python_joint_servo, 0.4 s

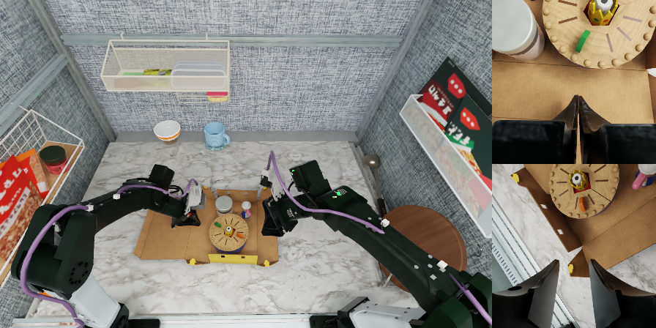R joints 27 75 61 -41 -31 -6, 230 -92 178, 20 68 -70, 73 -58 -35, 34. L joints -14 99 59 -35 49 67, 298 127 71, -1 -77 -64, -100 -2 4, 0. Camera -76 -17 806, 65 -2 -76, -2 -100 1
right.servo_j([0.479, 1.305, 1.058, -0.714, -0.545, -0.112])
right.gripper.move(0.034)
left.servo_j([-0.244, 1.733, 1.033, -0.613, 0.848, 1.172])
left.gripper.move(0.000)

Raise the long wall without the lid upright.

right.servo_j([0.288, 1.403, 1.077, -0.732, -0.711, 0.002])
left.servo_j([-0.258, 1.690, 0.970, -0.592, 0.911, 1.225])
